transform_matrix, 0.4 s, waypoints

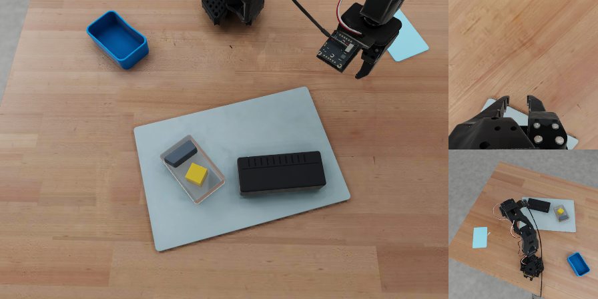R 151 179 72, 7 6 -100, 67 73 9, 19. Camera 413 -6 469, -33 -1 -94, -2 100 -1
matrix: -0.737 0.672 0.066 0.151 0.676 0.734 0.065 0.179 -0.005 0.092 -0.996 0.072; gripper: 0.019

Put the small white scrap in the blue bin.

matrix: -0.723 0.690 0.022 0.076 0.691 0.722 0.039 0.251 0.011 0.044 -0.999 0.053; gripper: 0.018
